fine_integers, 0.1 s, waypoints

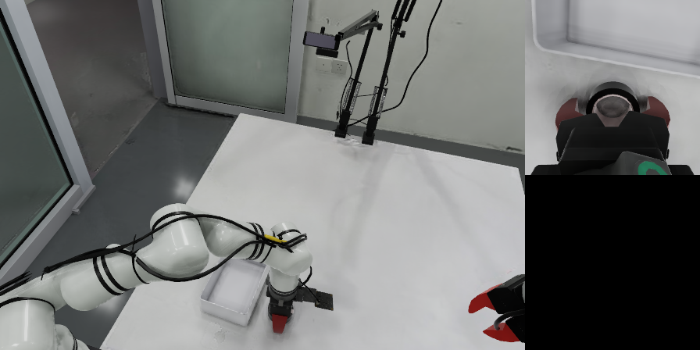R 262 -320 23, 0 0 -100, 99 15 0, 76. Camera -159 -398 813, 69 21 -69, 32 -95 3
26221,-31974,2263,20439,23826,-23,7600

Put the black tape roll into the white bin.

25986,-31872,1999,20517,23890,-35,3764
